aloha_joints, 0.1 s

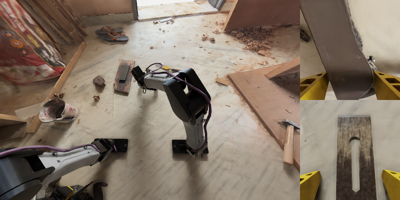R joints 38 127 85 -26 28 49, 429 11 13, 55 -16 -82, -28 -96 0, 90. L joints 143 92 59 -62 -9 70, -214 357 72, -4 -17 -98, 96 -29 2, 62. Camera 53 1 570, 39 1 -92, 1 -100 0
[2.492, 1.600, 1.028, -1.074, -0.161, 1.219, 0.65, 0.666, 2.218, 1.488, -0.448, 0.491, 0.849, 0.95]

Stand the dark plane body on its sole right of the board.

[2.492, 1.607, 1.010, -1.049, -0.160, 1.219, 0.22, 0.665, 2.238, 1.457, -0.410, 0.502, 0.855, 0.95]
